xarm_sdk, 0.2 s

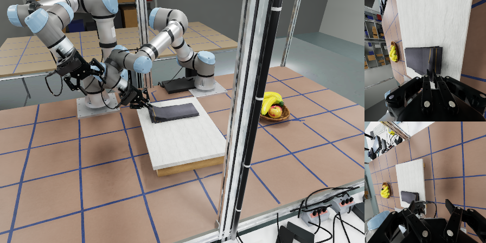R 514 -351 360, 4 45 -89, -8 -89 -45, 88. L 364 -113 150, 5 69 -72, -7 -72 -69, 12. Camera 1498 -334 815, -78 28 -55, 34 94 0
right.set_servo_cartesian([514.5, -351.4, 360.5, -153.1, 0.2, -5.1])
right.set_gripper_position(845)
left.set_servo_cartesian([364.0, -113.3, 149.6, -136.3, 0.4, -4.8])
left.set_gripper_position(112)

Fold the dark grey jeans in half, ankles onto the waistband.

right.set_servo_cartesian([517.1, -352.5, 364.5, -153.9, 0.4, -5.1])
right.set_gripper_position(850)
left.set_servo_cartesian([363.0, -116.2, 146.4, -135.4, 0.1, -4.8])
left.set_gripper_position(2)
